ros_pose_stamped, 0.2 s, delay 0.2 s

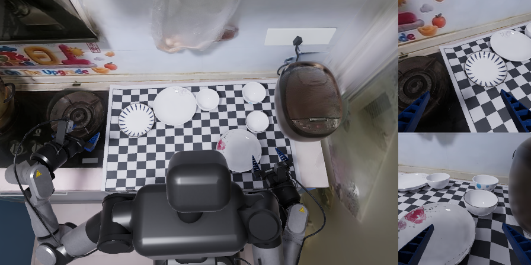R 248 -315 113, 93 26 -25, 27 -96 4, 101. L 345 413 231, 76 -32 -57, -37 -93 1, 101. Camera -46 -37 1206, 35 0 -94, -4 -100 -1
right_pose: {position: {x: 0.2485, y: -0.3152, z: 0.1134}, orientation: {x: -0.781, y: -0.120, z: -0.609, w: 0.071}}
right_gripper: {position: 0.1010}
left_pose: {position: {x: 0.3446, y: 0.4134, z: 0.2314}, orientation: {x: 0.870, y: -0.166, z: 0.455, w: 0.095}}
left_gripper: {position: 0.1010}

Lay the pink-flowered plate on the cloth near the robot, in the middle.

right_pose: {position: {x: 0.2448, y: -0.3188, z: 0.1099}, orientation: {x: -0.739, y: -0.278, z: -0.611, w: 0.045}}
right_gripper: {position: 0.0789}
